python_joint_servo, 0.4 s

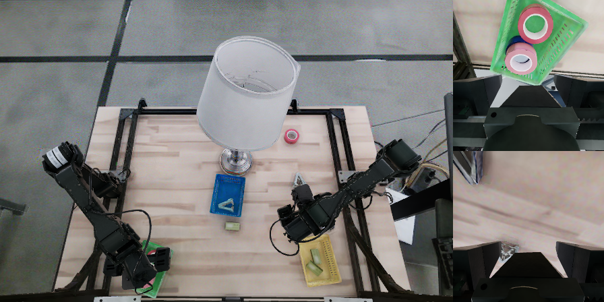R joints 34 93 56 -66 21 106, -71 -241 79, 40 4 -92, -31 95 -9, 68. L joints -51 92 65 -47 11 31, -286 277 114, -33 -3 -94, 10 -99 -1, 78. Camera -311 9 1052, 42 1 -91, 1 -100 -1
right.servo_j([0.585, 1.624, 0.986, -1.147, 0.360, 1.853])
right.gripper.move(0.068)
left.servo_j([-0.895, 1.609, 1.130, -0.819, 0.199, 0.544])
left.gripper.move(0.078)

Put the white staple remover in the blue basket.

right.servo_j([0.410, 1.542, 0.807, -1.145, 0.564, 2.028])
left.gripper.move(0.079)
